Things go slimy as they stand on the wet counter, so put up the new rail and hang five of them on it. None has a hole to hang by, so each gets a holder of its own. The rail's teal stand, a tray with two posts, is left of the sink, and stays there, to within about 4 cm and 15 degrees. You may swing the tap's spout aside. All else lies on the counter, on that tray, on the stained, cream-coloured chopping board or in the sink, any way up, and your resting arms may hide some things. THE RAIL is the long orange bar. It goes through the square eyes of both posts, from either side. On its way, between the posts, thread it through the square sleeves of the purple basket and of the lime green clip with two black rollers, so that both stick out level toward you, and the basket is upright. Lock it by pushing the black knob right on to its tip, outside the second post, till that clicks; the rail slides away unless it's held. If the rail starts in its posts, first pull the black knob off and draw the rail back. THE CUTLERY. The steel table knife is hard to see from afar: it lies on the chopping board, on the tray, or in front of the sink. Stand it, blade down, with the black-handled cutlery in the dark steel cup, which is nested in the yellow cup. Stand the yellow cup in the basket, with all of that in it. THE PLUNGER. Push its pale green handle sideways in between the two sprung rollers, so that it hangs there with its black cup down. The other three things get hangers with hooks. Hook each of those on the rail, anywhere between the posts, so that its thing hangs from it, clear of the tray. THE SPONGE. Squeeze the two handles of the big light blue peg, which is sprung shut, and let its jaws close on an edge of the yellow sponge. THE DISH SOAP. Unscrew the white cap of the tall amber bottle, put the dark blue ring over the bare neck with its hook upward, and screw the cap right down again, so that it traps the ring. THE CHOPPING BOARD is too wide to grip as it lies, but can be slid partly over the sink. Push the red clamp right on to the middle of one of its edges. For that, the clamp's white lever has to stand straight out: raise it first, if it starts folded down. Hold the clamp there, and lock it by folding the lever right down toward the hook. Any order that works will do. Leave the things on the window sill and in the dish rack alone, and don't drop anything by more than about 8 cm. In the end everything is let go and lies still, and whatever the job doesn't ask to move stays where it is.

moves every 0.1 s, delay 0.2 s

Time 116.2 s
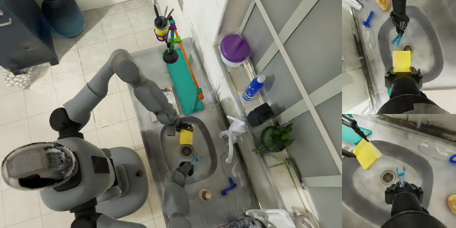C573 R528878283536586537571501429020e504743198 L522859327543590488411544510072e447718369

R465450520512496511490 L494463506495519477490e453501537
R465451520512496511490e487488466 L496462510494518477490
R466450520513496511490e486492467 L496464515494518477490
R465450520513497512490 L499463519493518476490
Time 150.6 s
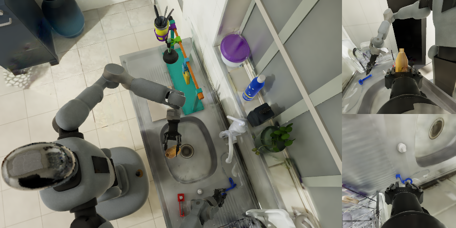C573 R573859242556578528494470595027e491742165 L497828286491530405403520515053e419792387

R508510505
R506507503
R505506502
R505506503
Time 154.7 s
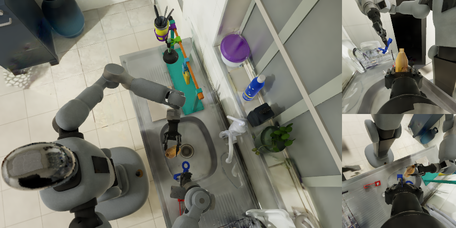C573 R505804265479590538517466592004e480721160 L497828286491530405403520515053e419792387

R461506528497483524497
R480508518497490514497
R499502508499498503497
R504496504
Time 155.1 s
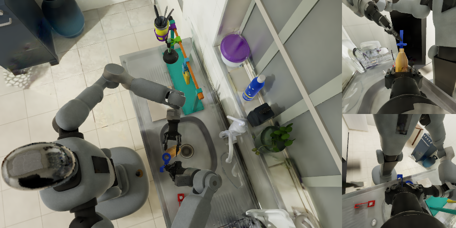C573 R486802273442577527507472596004e490720175 L497828286491530405403520515053e419792387

R502496503
R501496503
R501497503
R501498502
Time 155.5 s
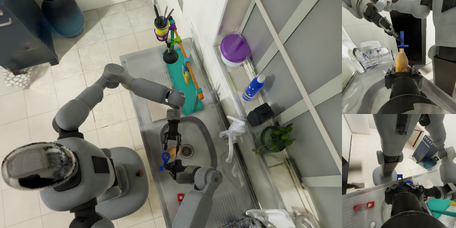C573 R487802274441576526507473596004e492721178 L497828286491530405403520515053e419792387

R501498501
hold
hold
hold
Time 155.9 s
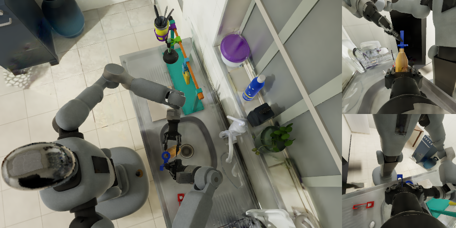C573 R487802274441577526507472596004e492721178 L497828286491530405403520515053e419792387

hold
R502502502
R504503503499502500497
R503504503
R502506501
R502507501
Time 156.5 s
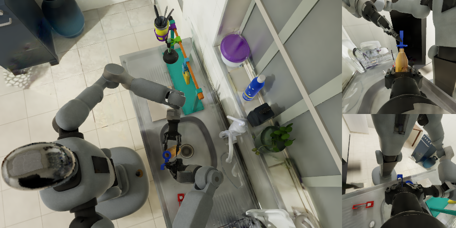C573 R488802275442577527508473596004e492721178 L497828286491530405403520515053e419792387

R501507501
R501507501
R501508500
R501508500
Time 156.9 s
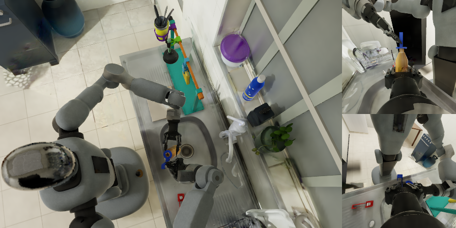C573 R489804276442577527509473596004e493721179 L497828286491530405403520515053e419792387

R500500500
R500500500 L500498498
L500498498
R500502499
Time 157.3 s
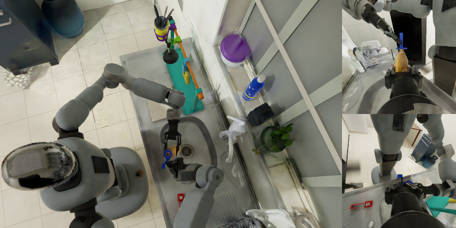C573 R489805277442577527509473596004e493722180 L497828286492531405403519515053e419792387

R500502499
R500502498
R500502497
R499502497
R499501496
R500501497
R502500498
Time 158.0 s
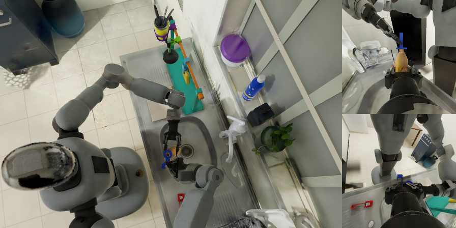C573 R489804277442577527508473596004e493722180 L497828286491531405403520515053e419792387

R501501498
R499501499e500504496
R498501499e500504496
R497501499
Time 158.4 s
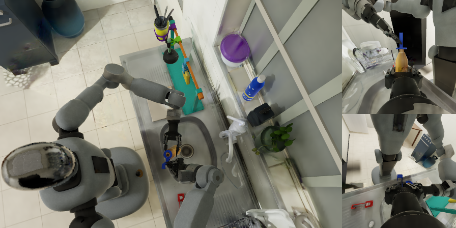C573 R489804276442577527509473596004e493722180 L497828286491530405403520515053e419792387

R498501498
R500501498
hold
hold
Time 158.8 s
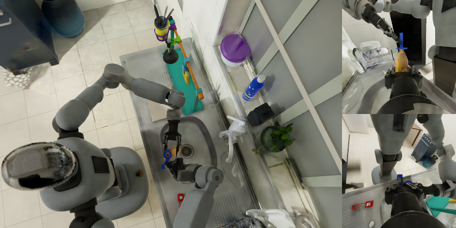C573 R489804276442577527508473596004e493723179 L497828286491530405403520515053e419792387

hold
hold
R500500500
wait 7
R500502500
R501503501
R501503501
R500502501
R500501500
hold
hold
hold
R500500500
hold
hold
R500499499
hold
hold
R500499499
hold
hold
R499499500
hold
hold
R500500501
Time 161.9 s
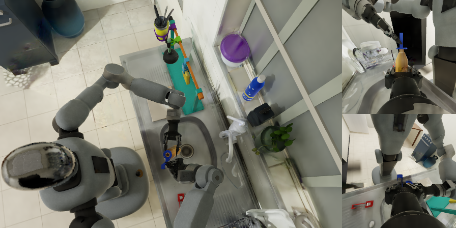C573 R489804276442577527508473596004e493723179 L497828286491530405403520515053e419792387

R501500501
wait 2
R501500500
R501500499
R501501499
R500503499
R500503499
R499502499
R499502498
R499502499
R498502499
R498502499
R498501500
hold
R499500500
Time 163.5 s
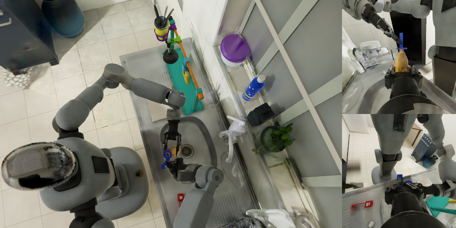C573 R489804276442577527508473596004e493723179 L497828286491531405403520515053e419792387

R499499500
R499499501
hold
R500499501
hold
R500499501
R501498501
R501498500
R501499500
R501500500
R502500499
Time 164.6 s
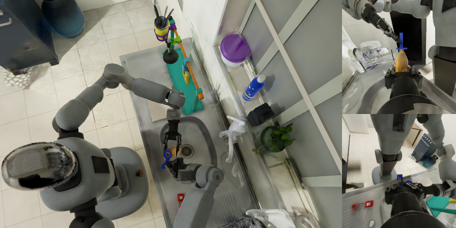C573 R489804276442577526508473596004e493723180 L497828286492530405403520515053e419792387

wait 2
R501502499
R501504499
R501504498
R501502498
R500502497
R500502497
R500502497
R500502498
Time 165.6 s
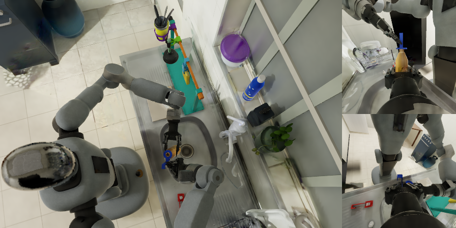C573 R489804276442576527508473596004e493723179 L497828286492531405403520515053e419792387

R499502498
R499502498
R499501498
R499501499
hold
R499501500
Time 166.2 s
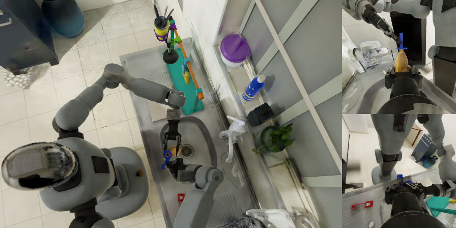C573 R488804276442577527508473596004e493723179 L497828286491531405403520515053e419792387

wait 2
R499501501
R500500501
R500499502
R500498502
R500498502
R501498502
R501498502
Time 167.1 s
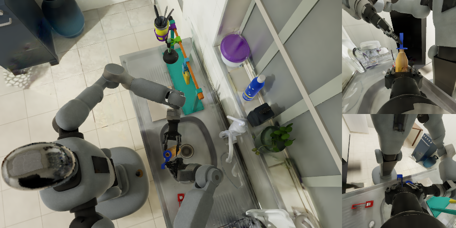C573 R488804276442577526508473596004e493723179 L497828286491531405403520515053e419792387

R501498502
R501498501
R502498501
R502499501
R502499500
hold
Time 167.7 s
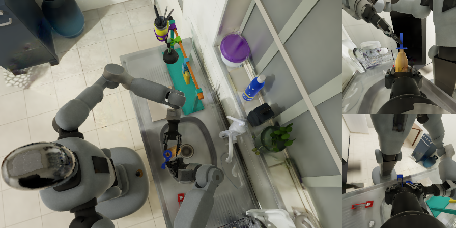C573 R489804277442577526508473596004e493723180 L497828286492530405403520515053e419792387

R501500499
R501501498
R501501498
R501501498
R501502498
R500502497
R500502498
R499502498
R499502498
R499502498
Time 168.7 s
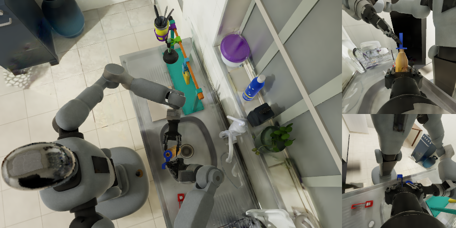C573 R489804276442577527508473596004e493723179 L497828286491531405403520515053e419792387

R499501498
R499501499
hold
R499501500
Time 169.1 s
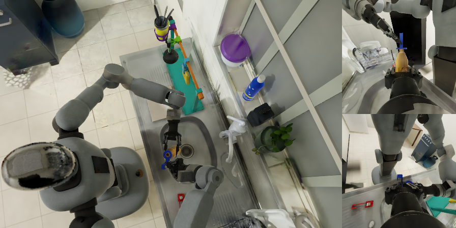C573 R489804276442577527508473596004e493723179 L497828286491531405403520515053e419792387

R498501500
R498500501
R499501502
R500502503
R500502504
R501503501
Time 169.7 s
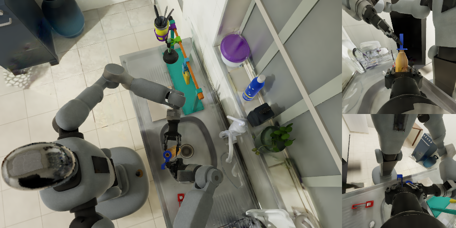C573 R488805276442577526508473596004e493723179 L497828286491530405403520515053e419792387

R501503501
R501503501
R500503501
R500503502
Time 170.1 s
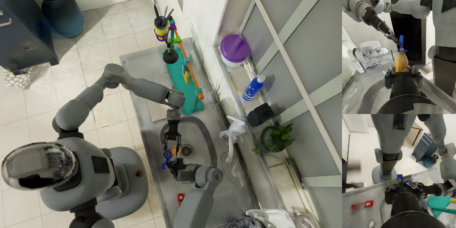C573 R489807276442577526508473596004e494724180 L497828286491530405403520515053e419792387

R500503502
R500503502
R500503501
R500504501
